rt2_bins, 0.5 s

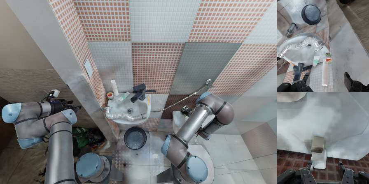R 638 -505 -280, 65 14 -74, -20 98 0, 58. L 318 440 305, 61 -35 -71, 50 87 0, 75. Camera -78 17 940, 63 2 -78, 3 -100 0

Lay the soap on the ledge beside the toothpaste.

0 124 130 146 127 126 128 89 128 128 128 128 128 128 37
